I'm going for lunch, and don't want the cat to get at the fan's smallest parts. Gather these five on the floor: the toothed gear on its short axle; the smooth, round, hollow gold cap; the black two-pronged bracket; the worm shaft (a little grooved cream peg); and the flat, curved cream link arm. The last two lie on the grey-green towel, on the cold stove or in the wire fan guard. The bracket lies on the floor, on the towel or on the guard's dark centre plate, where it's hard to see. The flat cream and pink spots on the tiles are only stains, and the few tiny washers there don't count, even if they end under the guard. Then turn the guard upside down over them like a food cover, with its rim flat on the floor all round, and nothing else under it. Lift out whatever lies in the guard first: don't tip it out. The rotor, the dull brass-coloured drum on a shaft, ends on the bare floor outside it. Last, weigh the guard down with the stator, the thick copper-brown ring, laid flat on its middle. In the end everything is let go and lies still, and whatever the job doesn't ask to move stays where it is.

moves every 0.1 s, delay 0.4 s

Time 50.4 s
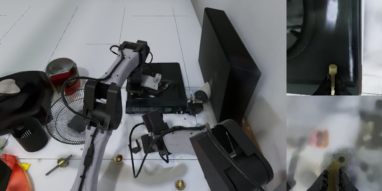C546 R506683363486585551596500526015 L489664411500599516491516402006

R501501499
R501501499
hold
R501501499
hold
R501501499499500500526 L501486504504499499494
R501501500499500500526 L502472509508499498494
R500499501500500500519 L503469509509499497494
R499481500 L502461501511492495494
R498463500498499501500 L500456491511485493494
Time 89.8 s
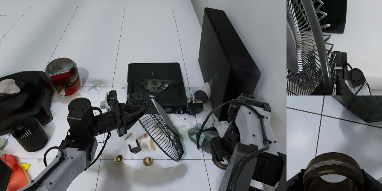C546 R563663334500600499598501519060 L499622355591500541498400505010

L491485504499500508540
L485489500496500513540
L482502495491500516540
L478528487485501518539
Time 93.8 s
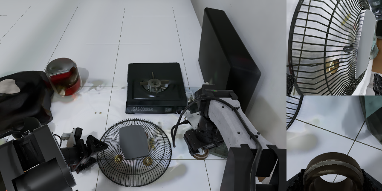C546 R544661341501600502594499534060 L460672344572556541555418517093

R466497501497497500490 L513478478487503490500
R459496503497496500490 L513471480488502491500
R467496502498497500490 L514474480489501491500
R468496502497497500490 L513476479487499495500
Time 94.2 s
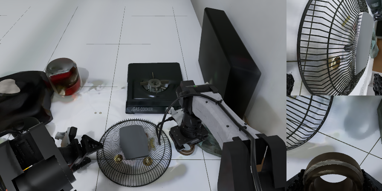C546 R532660345500600501591499541060 L456669343571557542556419516093

R467496502497497499490 L512479479485498498500
R460496504497495499490 L510477480484496502500
R467498500497496499490 L510482481484496500500
R469501499497496499490 L510486479482496500500
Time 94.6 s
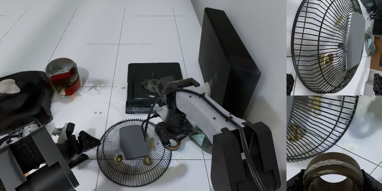C546 R521659348500600502588499547060 L455663343570558541557419516093

R468504499497496499490 L508488478480495500500
R461505503497495499490 L506486478481495502500
R468505501497495499490 L507489479483496501500
R472512500497497499490 L503488476482495504500
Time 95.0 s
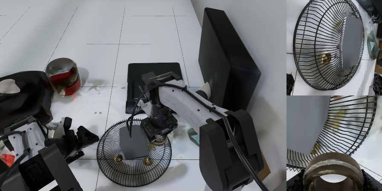C546 R509658352500600502585499553060 L454656342562565544565426518093

R474519499 L498487474480493507500
R480516499 L491484473480492512500
R486510499 L488486471480491514500
R492502499 L485492468479491514500
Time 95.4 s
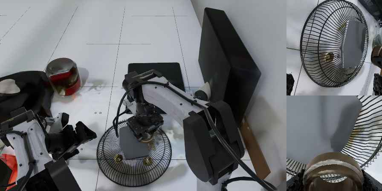C546 R498659354500600501581499558060 L451651342553573544570433525093

R494498500 L482497466478490514500
R495498500 L480499466479490515500
R495498499 L478499466480490516500
R495499499 L487502470482493511500
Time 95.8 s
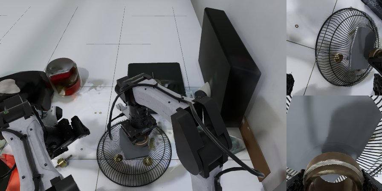C546 R494664354502600498581500559060 L445644340535583544579449534093

R495499499 L488502472483493510500
R495499499 L489503473484493509500
R495499499 L489502474485494509500
R495499499 L493502476487495506500
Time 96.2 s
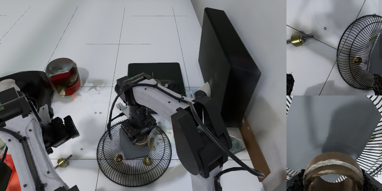C546 R494664355502600498581500558060 L437641336514591539584468545093

R495499499 L495502478487496505500
R495499499 L497502479488496504500
R496499499 L497502479488496504500
R496499499 L497502479488496504500
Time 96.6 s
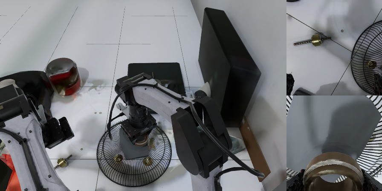C546 R494664355502600498581500558060 L431640334501594534584481550093

R496499499 L497502480489496504500
R496499499 L497501481489496504500
R497499499 L499502482490497503500
R497499499 L501502484491497501500
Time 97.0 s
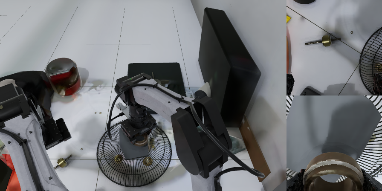C546 R494664355502600498582499558060 L428639332493595531584489553093

R497499499 L503503485491498500500
R497499499 L504503486491498499500
R497499499 L505503486492499498500
R497499499 L505503486492498498500
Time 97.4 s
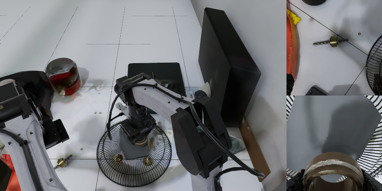C546 R493664355502600498582499558060 L426639331488595528583494555093

R497499499 L505504486492499498500
R497499499 L505504486492498498500
R498499499 L505504486492498498500
L505504486492498498500
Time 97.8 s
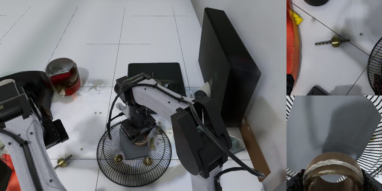C546 R493664355502600498582499558060 L426639331486595528583496556093

L505504486492499498500
L505504486492499498500
L506504487492499498500
L506504488493499497500
L506504488493499497500
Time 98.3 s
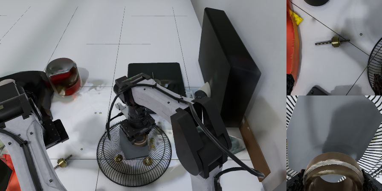C546 R493664354502600499582499558060 L425639330486595528583496556093

L506503488493499497500
L506504488493499497500
L506504488493499497500
L506504488493499497500
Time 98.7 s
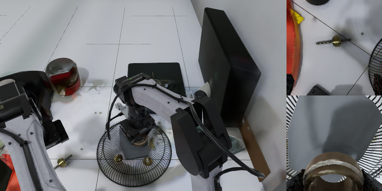C546 R493664354501600498582500558060 L425639330486595527583497556093

L506504488493499497500
L506504488493499497500
L506504488493499497500
L505504488493499497500
L505504489494499497500
L504504492495500498500
L503503494496500498500
L502503495496500499500
L502503495496500499500
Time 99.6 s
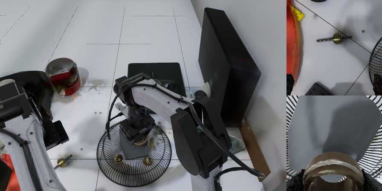C546 R493664354501600498582500558060 L426639329486596525582497557093

L502503495496500499500
R493504503 L502503496497500498500
R488508505 L502503496497500498500
R485510507 L503503496497500498500
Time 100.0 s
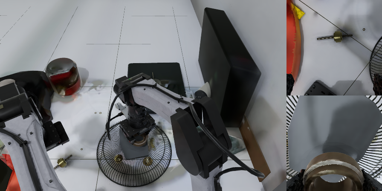C546 R493664354501600498582500558060 L426639328486596524582497557093

R488513506 L503503496497500498500
R493516504 L502503496497500498500
R497516502 L503503496497500498500
R498516501 L503503496497500498500
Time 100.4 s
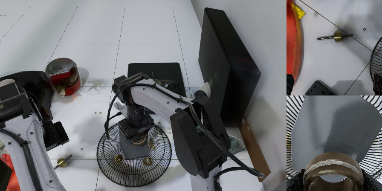C546 R491663355500600500581500558060 L426639328486596524582498557093

R499518500 L502503496497500498500
R500520499 L502503496497500498500
R501523497497500498490 L503503496497500498500
R503523495497500497490 L503503496497500498500
